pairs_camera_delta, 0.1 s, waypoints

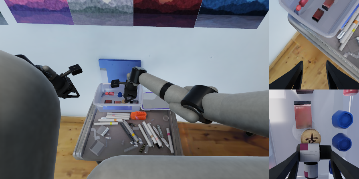R -39 46 773, -24 67 70, 4 -71 70, 48. L -276 17 624, 36 44 82, 60 57 -56, 37. Base. Camera 629, 1 -71 -71

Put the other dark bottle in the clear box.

R: position x=+0 y=+0 z=+0 rotation rx=-0.4 ry=+0.1 rz=-0.1 grip=+17 | L: position x=+0 y=+0 z=+0 rotation rx=+0.0 ry=-0.3 rz=+0.3 | base forward=+0 left=+0 turn_left=+0.0
